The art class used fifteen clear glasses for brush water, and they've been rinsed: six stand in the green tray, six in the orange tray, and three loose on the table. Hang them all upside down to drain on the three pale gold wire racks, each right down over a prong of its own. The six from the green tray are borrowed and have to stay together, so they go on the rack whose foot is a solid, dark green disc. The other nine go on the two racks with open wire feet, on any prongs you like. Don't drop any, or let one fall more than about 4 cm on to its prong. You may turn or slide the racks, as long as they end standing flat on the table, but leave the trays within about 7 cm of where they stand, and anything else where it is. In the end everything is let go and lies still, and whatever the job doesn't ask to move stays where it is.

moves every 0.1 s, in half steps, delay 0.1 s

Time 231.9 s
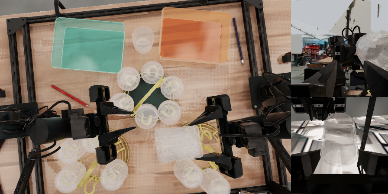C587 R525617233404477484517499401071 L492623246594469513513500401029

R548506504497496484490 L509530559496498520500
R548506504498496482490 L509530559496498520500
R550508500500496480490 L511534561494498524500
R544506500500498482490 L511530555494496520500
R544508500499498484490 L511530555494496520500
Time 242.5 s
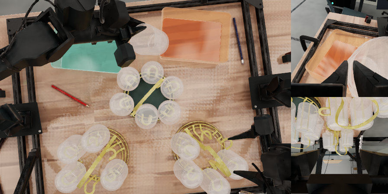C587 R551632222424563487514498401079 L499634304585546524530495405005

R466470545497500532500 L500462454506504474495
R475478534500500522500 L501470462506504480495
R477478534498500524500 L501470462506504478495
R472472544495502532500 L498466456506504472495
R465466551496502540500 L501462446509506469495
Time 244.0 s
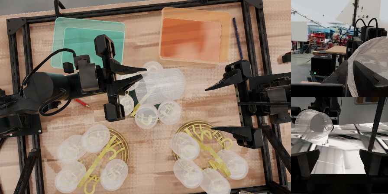C587 R530611251402483486514499401079 L499611271596479517517497401005

R468464523497500538500 L496456459507506468495
R468466517497500538500 L495462465509506469495
R475474510497500532500 L496468476507504470495
R480480504498500526500 L496472480507504470495
R486488501499500514500 L497480486506504478495
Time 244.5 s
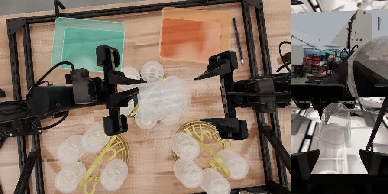C587 R523603256411456488513500401079 L499603263589456511513500401005

R492494501499500506500 L497484492505502484495
R496498500 L499488494503500492495
L498492496
L498492498
L496492500
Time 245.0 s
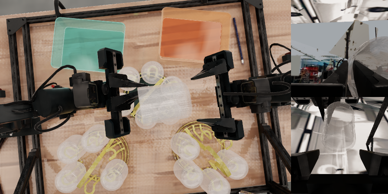C587 R522602256413451488514500401079 L499601261585449510512501401005

L496492498
L498494498
hold
hold
hold
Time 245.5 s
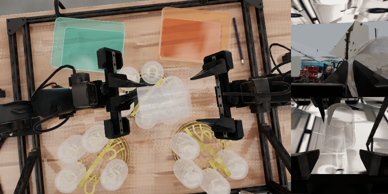C587 R522602255413452488514500401079 L499601261585448509512501401005

hold
R494500497500502502500
R488502495500502504500
R484502495497502506500
R484502497497504506500
R484500499
R484498499
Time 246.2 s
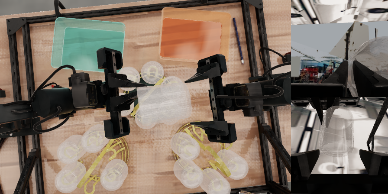C587 R518602254415448490512499401079 L499600261585448509512501401005

R484498501
R486502499
R486506499 L502506500
R486506499 L504508500
R500500500500500500500 L506510501
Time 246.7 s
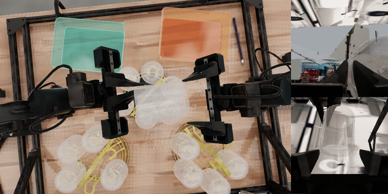C587 R517600254417445491511499401079 L498598261583445510512501401005

R500500500 L506508501
R496506500 L506508501
R494508499 L506510501
R504506500 L506508499
R512506501 L506510499
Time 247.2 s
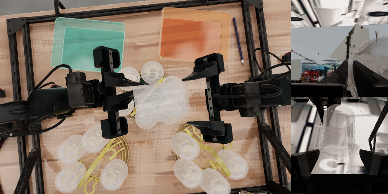C587 R517600255417445491511499401079 L498598261583445510513501401005

R512508501 L506510501
R506506501 L504506500
R508502501 L502506498
R510502501
R510502503
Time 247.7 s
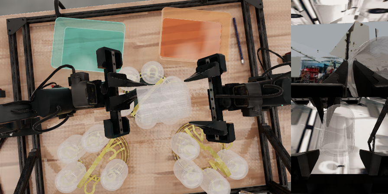C587 R518602255416447491511500401079 L499600261585448510512501401005

R510502503
R512500501
R510500501
R504500500
hold
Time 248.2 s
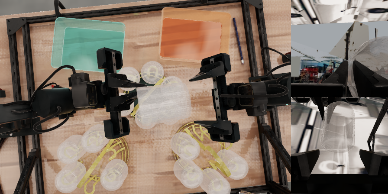C587 R521602255416447490511500401079 L499601261585448509512501401005

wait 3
R496506502500500502500
R488512499500502504500
R488510499
R490508495501500506500
R486510499499500506500
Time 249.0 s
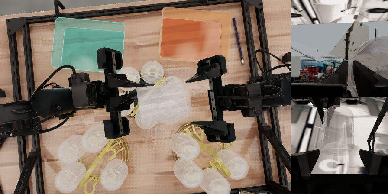C587 R519604254417446491511500401079 L499601261585448509512501401005

R490508499499500506500
R488504499
R484500499
R484498499
R488498499
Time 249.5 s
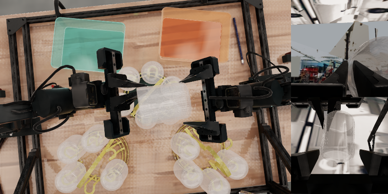C587 R516605254418444491511500401079 L499601261585448509512501401005

R490498499
R490498499
R490498499
R490498499
R494500499
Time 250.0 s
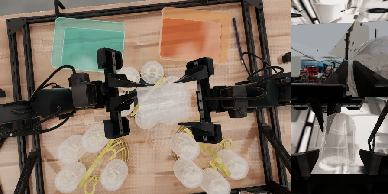C587 R513604254418444491511500401079 L499601261585448509512501401005

R496500500500500502478
R498500500500500502478
R498500500500500502486
R500500498500500502487
R500500498500500502487
R500500500500500502487
R500500500500500500514
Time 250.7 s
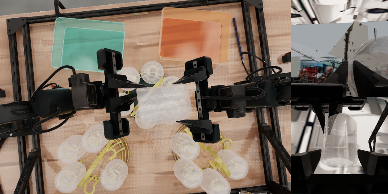C587 R512604254418444492510500401070 L499601261585448509511501401005

R500502500500500500510
R500502500500500500508
hold
hold
hold
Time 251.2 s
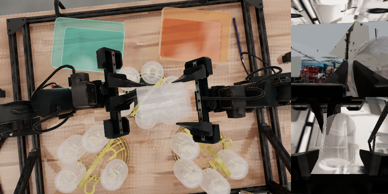C587 R512604254418444491511500401079 L499601261585448510512501401005

hold
R500496500501500492500
R502492500501498484500
R502488502502498480500
R504486500504498482500
R502490500501498490478
R502496500500500498478
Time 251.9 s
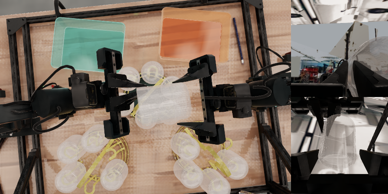C587 R512603254411455490512500401075 L499601261585448509511501401005

R502498502500500500486
R502498500500500500487
R502496500500500502487
R500498500500500502487
hold
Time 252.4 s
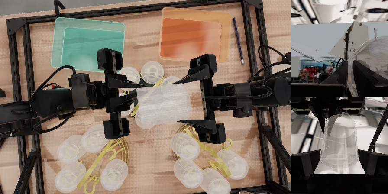C587 R512603254411456490511500401070 L499601261585448509511501401005

hold
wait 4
L500500502500500500525
L498498502500500498525
R504498500 L488500499500500498519
R508498503 L482504494
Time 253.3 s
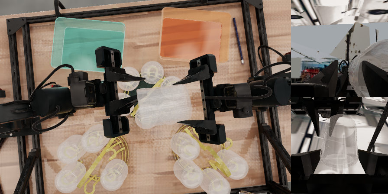C587 R513603254411456489512500401070 L498600262584447510512501401027

R514502501500500496490 L470506495
R520500502502498496490 L462504495
R528502501507494487490 L463504493
R534504499510492481490 L466504493
R541504492514490473490 L472502494
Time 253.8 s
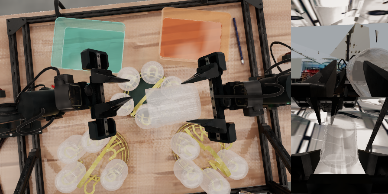C587 R518602254409461485515502401070 L490600260584446510513501401029

R543508488517488469490 L476504494
R544506482517488467490 L480504494
R542508478517488467490 L483504492
R539510473517486467490 L484502495
R537510471517486469490 L486504495500502502500
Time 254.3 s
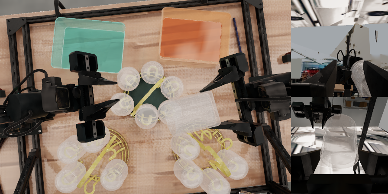C587 R528605250405490472527510404070 L485600259584446510513501401029

R535512467517486469490 L488504495
R533512465517488469490 L488504495
R533516467517488467490 L488504495
R533518469517488467490 L490504495
R533520471517486467490 L490502495
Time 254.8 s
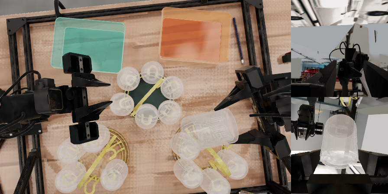C587 R537608241410521461542514410070 L481600258584447510512501401029

R535520471517486467490 L492502497
R536524475517488467490 L494502497
R538524477515488467490 L494502497
R538528483517488467490 L496504498
R538530483517486467490 L498504498
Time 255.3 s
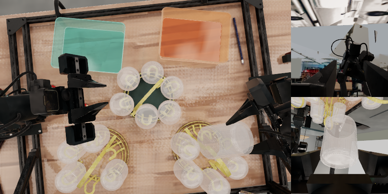C587 R547613234426551456556512418070 L480600258584447510512501401029

R537532485517486467490 L500504498
R537534489517486467490
R535538491517486467490 L500504498
R533538491517486467490
R527540490517488467490
